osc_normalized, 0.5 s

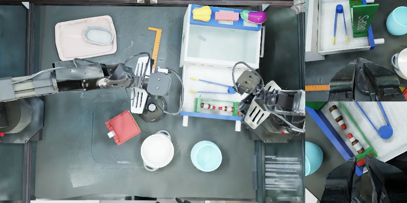R 25 -303 136, 1 28 -96, 75 -64 -18, 13. L 68 -56 194, -11 -74 -67, -99 14 1, 0. Camera 1 -1 861, 6 -3 -100, 0 -100 3

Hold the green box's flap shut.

[0.008, -0.059, 0.003, -0.004, 0.122, -0.366, 0.74, -0.090, -0.269, 0.003, -0.058, 0.005, -0.107, 1.00]
